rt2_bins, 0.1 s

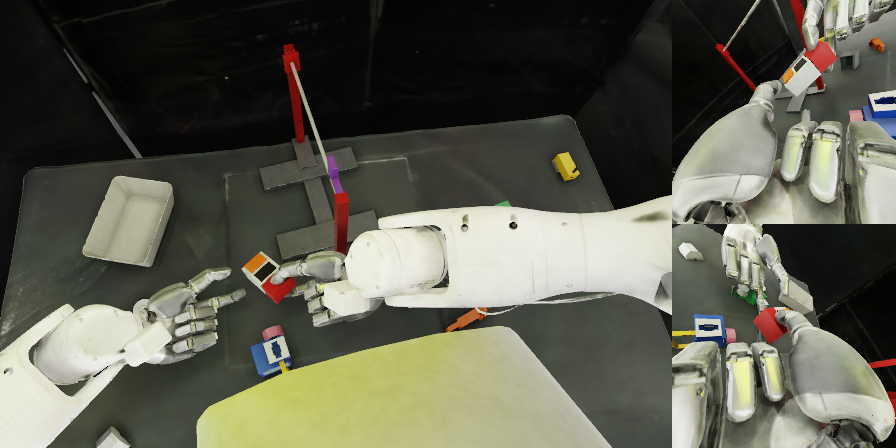R 376 82 155, 9 97 -21, 29 17 94, 25, tips -48 -79 197, -46 -113 198, -27 -77 97, -7 -79 92, 11 -86 82. L 395 159 130, 30 -95 5, -25 -13 -96, 55, tips -54 62 198, -54 128 198, -27 78 98, -5 80 94, 13 86 84. Camera 171 32 800, 41 -7 -91, -17 -99 0

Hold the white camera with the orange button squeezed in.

0 128 128 128 128 128 128 255 128 128 128 128 128 128 128 128 128 128 128 128 128 128 128 129 127 129 127 128 129 113 128 128 128 128 128 128 128 128 128 128 128 128 128 128 128
